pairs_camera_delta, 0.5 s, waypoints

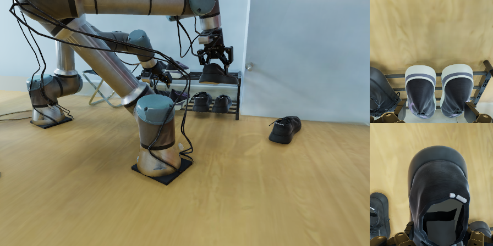R 134 -205 891, 21 83 52, -86 -9 50, 69. L -124 -188 1124, 19 48 86, -95 -11 28, 87. Camera 426, -1 -93 -38

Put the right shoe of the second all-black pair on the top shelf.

R: position x=+67 y=-89 z=+186 rotation rx=+10.0 ry=-12.4 rz=-4.7 grip=-40 | L: position x=+0 y=+0 z=+0 grip=+1
